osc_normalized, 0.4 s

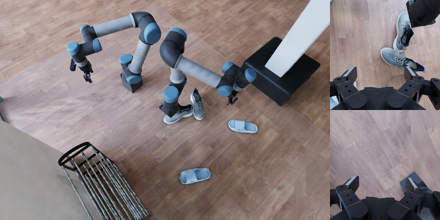R 329 -245 457, -3 2 -100, -67 -75 0, 85. L -206 564 411, 23 -22 -95, -22 -96 17, 85. Camera 586 734 1582, -34 -31 -89, -68 73 0

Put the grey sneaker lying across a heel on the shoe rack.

[0.000, 0.000, 0.000, 0.000, 0.000, 0.000, -1.00, -0.258, -0.284, -0.565, -0.111, -0.111, 0.307, -1.00]
